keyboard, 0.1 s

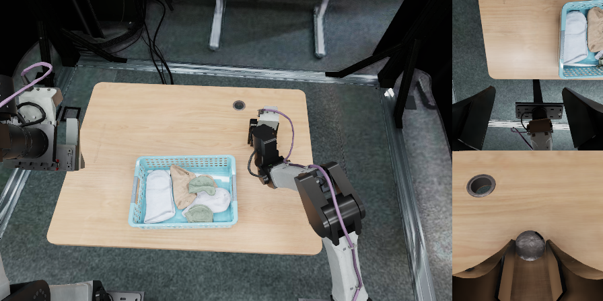R 130 853 536, 6 30 95, 100 0 -6, 38. L -348 565 271, 1 89 46, 100 1 -4, 86. Camera 871, 1 88 47, 100 -1 0

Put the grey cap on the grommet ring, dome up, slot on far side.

R> a3 r2 w2 k2 q2 l1 x10
